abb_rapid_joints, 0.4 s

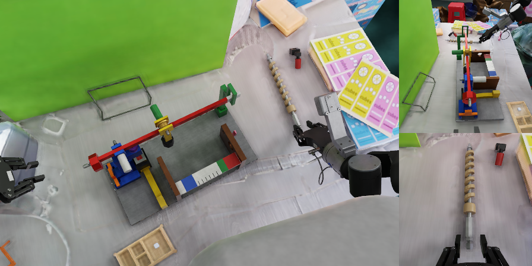R joints 20 70 -84 -106 77 -15 -39, 344 -304 37, 70 -1 -72, -2 -100 -1, 29. L joints -94 76 129 -77 -60 -24 -65, 380 318 233, 12 -79 -61, -99 -15 0, 25. Camera 117 64 928, 32 -11 -94, -32 -95 0
T_ROB_R: MoveAbsJ [19.9,69.6,-84.4,-106.0,77.1,-15.4,-39.0], vmax, fine, tool0;
T_ROB_R: g_MoveTo 29.4;
T_ROB_L: MoveAbsJ [-94.2,76.3,129.5,-76.7,-60.0,-24.0,-64.9], vmax, fine, tool0;
T_ROB_L: g_MoveTo 25.1;

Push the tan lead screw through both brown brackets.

T_ROB_R: MoveAbsJ [20.6,66.2,-83.9,-101.1,77.8,-15.2,-36.9], vmax, fine, tool0;
T_ROB_R: g_MoveTo 28.5;
T_ROB_L: g_MoveTo 26.1;
